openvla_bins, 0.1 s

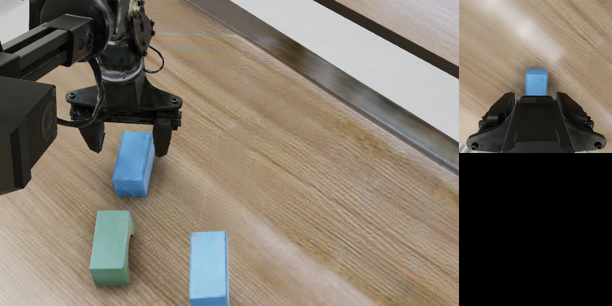R -95 -14 703, -1 62 79, 100 6 -4, 51. Camera 596, 0 -62 -78

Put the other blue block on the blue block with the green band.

128 129 129 129 128 128 255
